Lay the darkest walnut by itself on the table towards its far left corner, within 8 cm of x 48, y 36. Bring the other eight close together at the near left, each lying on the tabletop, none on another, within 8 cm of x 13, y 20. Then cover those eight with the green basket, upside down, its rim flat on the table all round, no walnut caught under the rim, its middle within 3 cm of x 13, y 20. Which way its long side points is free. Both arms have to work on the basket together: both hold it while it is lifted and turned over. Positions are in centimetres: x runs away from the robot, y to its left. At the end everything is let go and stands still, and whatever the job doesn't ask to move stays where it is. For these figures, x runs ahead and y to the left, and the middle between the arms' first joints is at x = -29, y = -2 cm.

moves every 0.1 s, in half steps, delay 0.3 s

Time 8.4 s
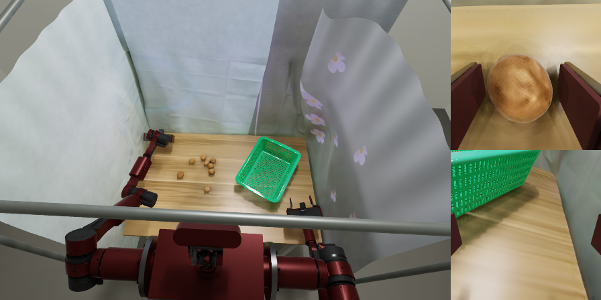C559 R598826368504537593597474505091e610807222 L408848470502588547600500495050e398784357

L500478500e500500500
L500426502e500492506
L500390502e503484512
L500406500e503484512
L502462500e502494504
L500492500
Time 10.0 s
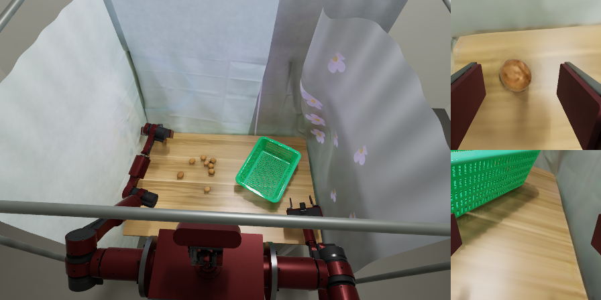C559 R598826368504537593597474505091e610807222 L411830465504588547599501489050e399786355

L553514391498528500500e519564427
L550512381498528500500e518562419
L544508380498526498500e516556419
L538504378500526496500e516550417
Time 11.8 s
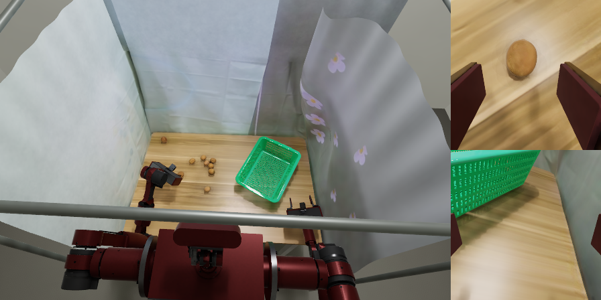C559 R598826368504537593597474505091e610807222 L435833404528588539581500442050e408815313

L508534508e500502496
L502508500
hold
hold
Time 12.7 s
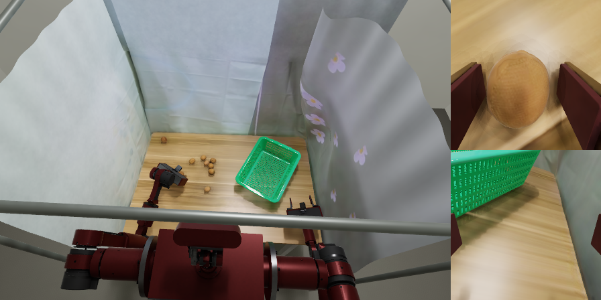C559 R598826368504537593597474505091e610807222 L439848410528588539582500442042e407816311

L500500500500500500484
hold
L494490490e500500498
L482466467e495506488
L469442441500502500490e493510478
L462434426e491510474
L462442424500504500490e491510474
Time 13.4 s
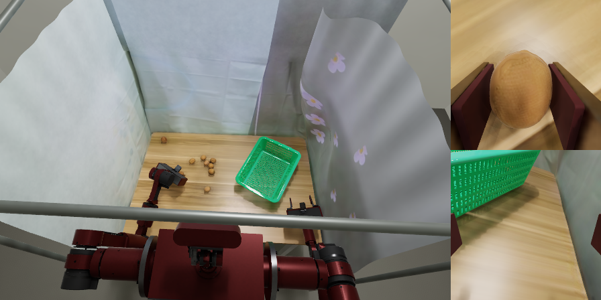C559 R598826368504537593597474505091e610807222 L438846409528588539582500442035e407816310

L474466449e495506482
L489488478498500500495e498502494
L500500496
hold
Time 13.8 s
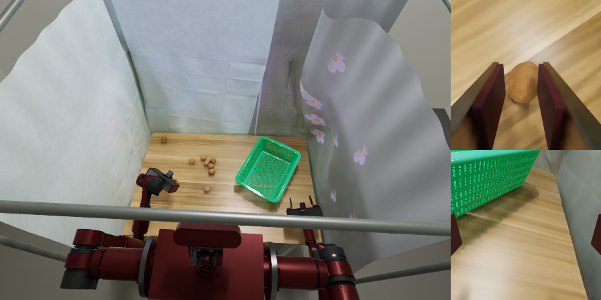C559 R598826368504537593597474505091e610807222 L431834395529588539581500441022e406818306

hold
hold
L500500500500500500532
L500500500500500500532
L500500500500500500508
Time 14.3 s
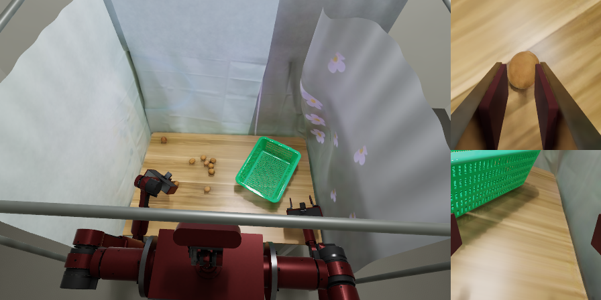C559 R598826368504537593597474505091e610807222 L430833393529588538580499440018e405818305

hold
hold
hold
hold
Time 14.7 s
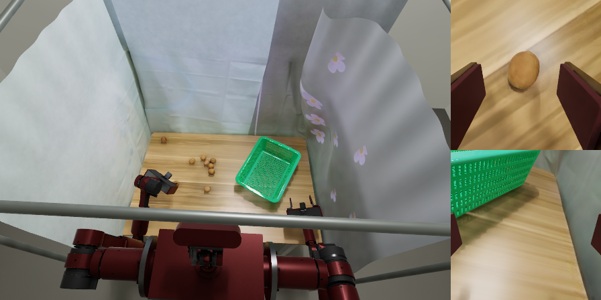C559 R598826368504537593597474505091e610807222 L430833393529588538580499440050e405818305

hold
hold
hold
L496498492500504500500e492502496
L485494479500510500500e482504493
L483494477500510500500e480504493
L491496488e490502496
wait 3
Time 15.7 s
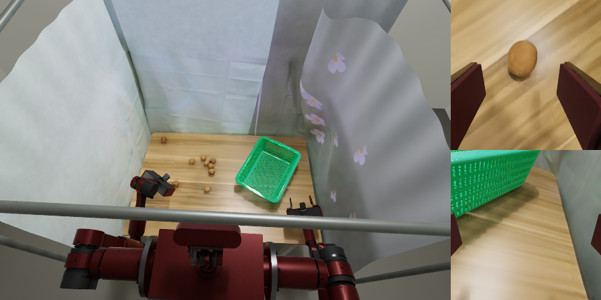C559 R598826368504537593597474505091e610807222 L428832390531588537577500436050e402819304

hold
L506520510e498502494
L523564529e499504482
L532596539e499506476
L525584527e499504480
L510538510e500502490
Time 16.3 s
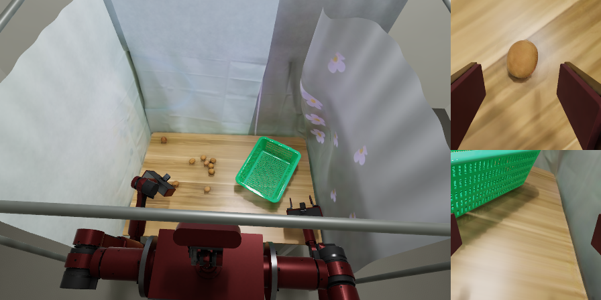C559 R598826368504537593597474505091e610807222 L429835391531588537577500436050e402819304

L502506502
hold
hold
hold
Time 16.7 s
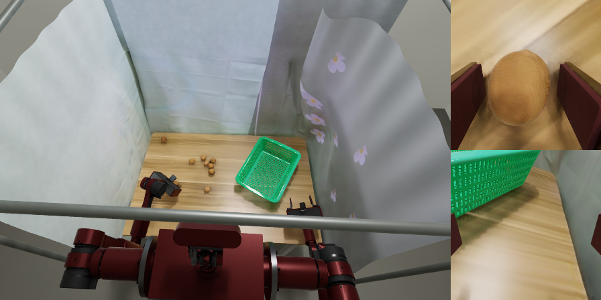C559 R598826368504537593597474505091e610807222 L433848396531588536577499436050e402820300

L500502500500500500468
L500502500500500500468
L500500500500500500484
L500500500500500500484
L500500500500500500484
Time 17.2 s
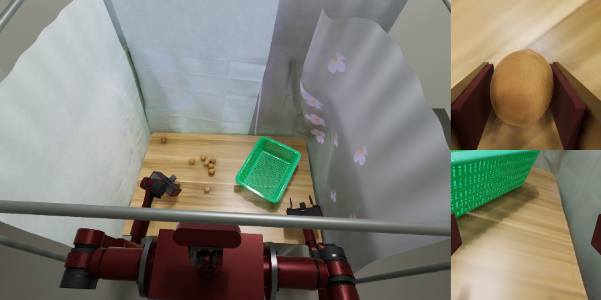C559 R598826368504537593597474505091e610807222 L433848396531588536577499436035e402820300

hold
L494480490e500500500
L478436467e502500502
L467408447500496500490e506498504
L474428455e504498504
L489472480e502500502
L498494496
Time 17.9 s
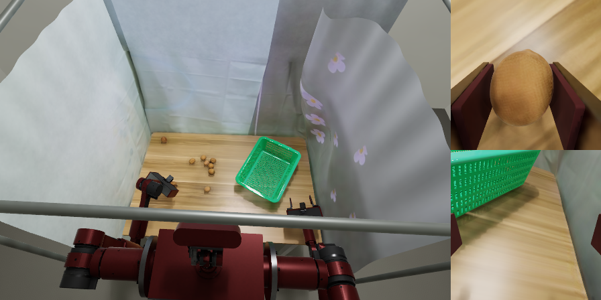C559 R598826368504537593597474505091e610807222 L430840391530588536577499437035e402820301

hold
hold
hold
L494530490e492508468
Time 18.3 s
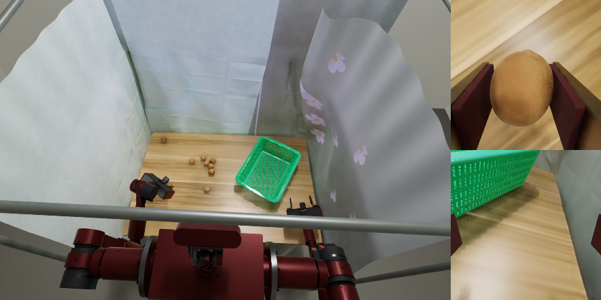C559 R598826368504537593597474505091e610807222 L427833387530588537578500437035e402820299

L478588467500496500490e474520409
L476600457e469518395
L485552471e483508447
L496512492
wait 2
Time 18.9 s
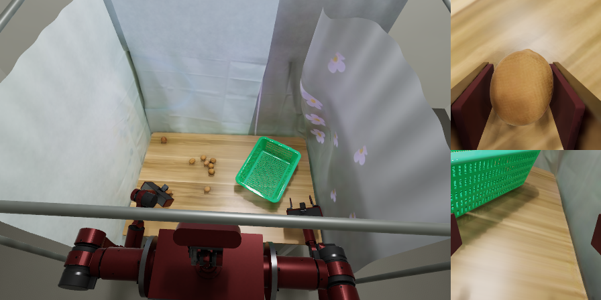C559 R598826368504537593597474505091e610807222 L424847381530588537579499439035e399822287

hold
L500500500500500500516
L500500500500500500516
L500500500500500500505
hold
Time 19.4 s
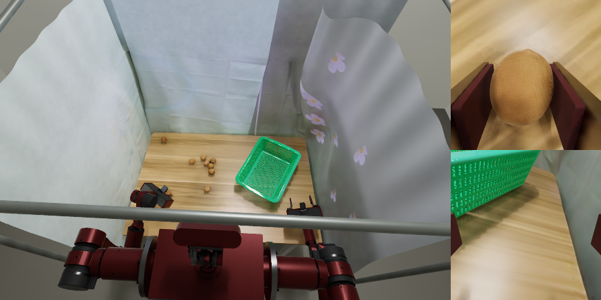C559 R598826368504537593597474505091e610807222 L424848381529588537579499439040e398822286

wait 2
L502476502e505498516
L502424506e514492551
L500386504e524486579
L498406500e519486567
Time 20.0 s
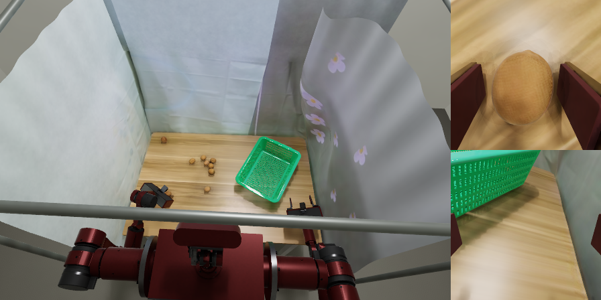C559 R598826368504537593597474505091e610807222 L424847381529588537579499439050e399822287

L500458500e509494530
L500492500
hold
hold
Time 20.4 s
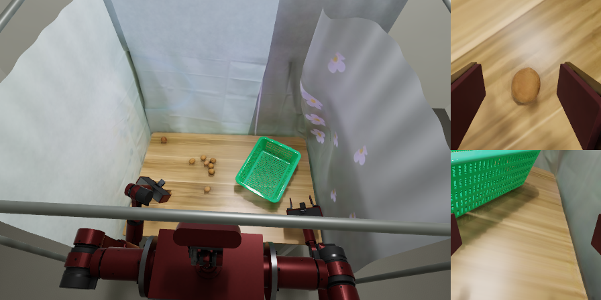C559 R598826368504537593597474505091e610807222 L423830381529588537579500439050e402820299

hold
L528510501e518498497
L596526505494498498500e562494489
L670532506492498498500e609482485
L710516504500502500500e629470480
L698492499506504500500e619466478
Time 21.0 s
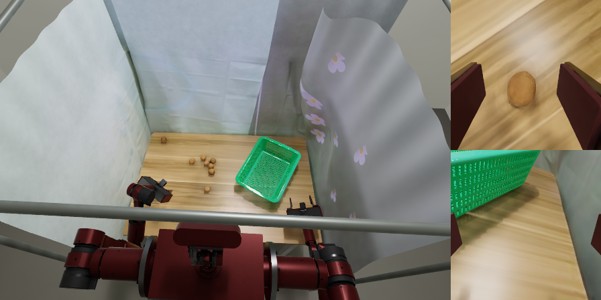C559 R598826368504537593597474505091e610807222 L428831381529588537579499439050e406819298

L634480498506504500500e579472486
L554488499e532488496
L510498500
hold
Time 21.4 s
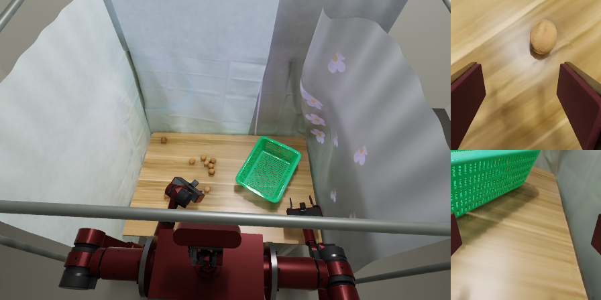C559 R598826368504537593597474505091e610807222 L468833382530588536578499438050e428815295

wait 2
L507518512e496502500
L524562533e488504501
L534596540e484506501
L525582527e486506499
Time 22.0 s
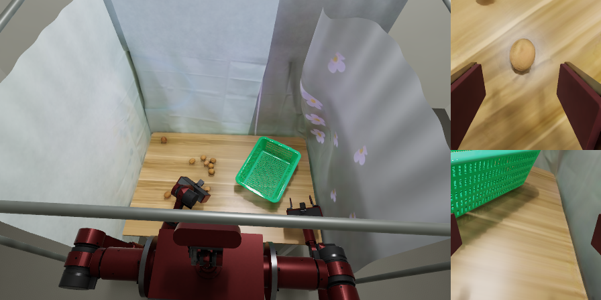C559 R598826368504537593597474505091e610807222 L472832382530588537578499438050e431813295

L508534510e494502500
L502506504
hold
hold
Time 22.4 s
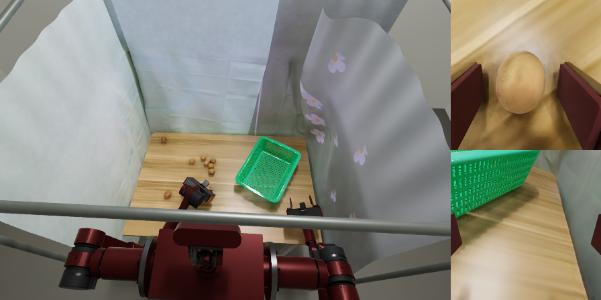C559 R598826368504537593597474505091e610807222 L477848388530588537578500438050e429814295

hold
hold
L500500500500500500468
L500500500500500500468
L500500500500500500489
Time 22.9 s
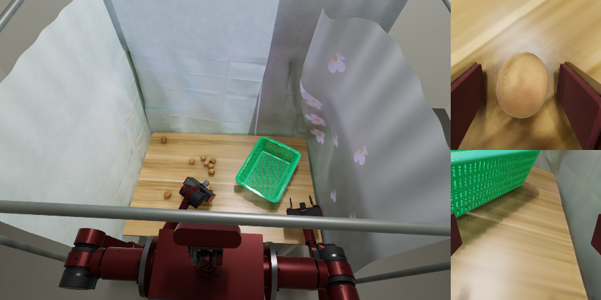C559 R598826368504537593597474505091e610807222 L477848389530588537578500438050e429814295

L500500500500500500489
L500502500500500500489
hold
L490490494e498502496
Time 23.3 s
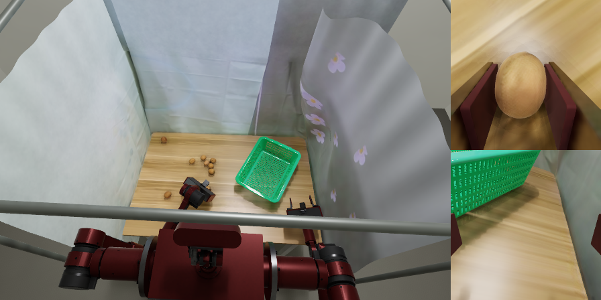C559 R598826368504537593597474505091e610807222 L477848389530588537578500438029e429814295

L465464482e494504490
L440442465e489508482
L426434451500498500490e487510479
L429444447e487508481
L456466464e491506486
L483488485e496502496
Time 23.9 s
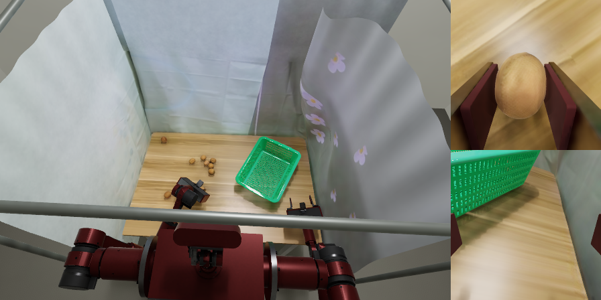C559 R598826368504537593597474505091e610807222 L468839384530588537579499439029e427815293

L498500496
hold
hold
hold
